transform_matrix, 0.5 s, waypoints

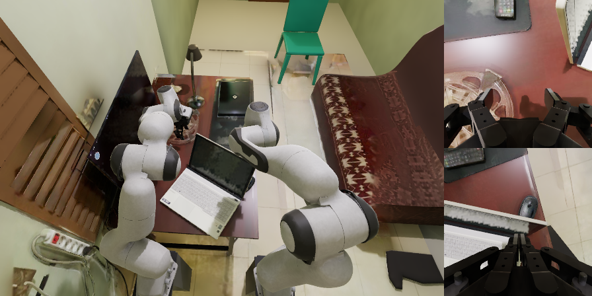R 456 -132 277, -3 4 -100, -32 -95 -3, 2. L 678 220 152, -3 -15 -99, -99 16 0, 70. Camera -135 -46 1211, 56 3 -83, 5 -100 -1
right matrix: 0.948 -0.318 -0.030 0.456 -0.316 -0.948 0.041 -0.132 -0.042 -0.030 -0.999 0.277; gripper: 0.002
left matrix: -0.155 -0.988 -0.025 0.678 -0.976 0.157 -0.154 0.220 0.156 0.001 -0.988 0.152; gripper: 0.070

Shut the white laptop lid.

right matrix: 0.808 -0.497 -0.317 0.593 -0.462 -0.868 0.182 -0.059 -0.366 -0.001 -0.931 0.250
left matrix: -0.154 -0.988 -0.026 0.677 -0.976 0.156 -0.154 0.220 0.156 0.001 -0.988 0.152
